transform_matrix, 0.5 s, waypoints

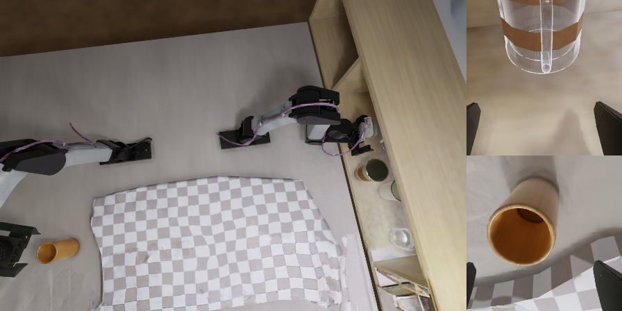R 317 -485 143, -1 -39 -92, -95 29 -11, 86. L 91 739 25, 16 99 -3, 99 -16 -1, 84. Camera 284 163 907, -22 3 -97, 13 99 0
right matrix: -0.312 -0.950 -0.015 0.317 -0.874 0.293 -0.388 -0.485 0.372 -0.108 -0.922 0.143; gripper: 0.086
left matrix: 0.012 0.986 0.163 0.091 0.024 -0.164 0.986 0.739 1.000 -0.008 -0.026 0.025; gripper: 0.084

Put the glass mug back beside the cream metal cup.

right matrix: -0.309 -0.951 0.001 0.314 -0.858 0.279 -0.431 -0.484 0.410 -0.134 -0.902 0.155; gripper: 0.087
left matrix: 0.013 0.983 0.183 0.097 0.010 -0.183 0.983 0.753 1.000 -0.011 -0.012 0.030; gripper: 0.085
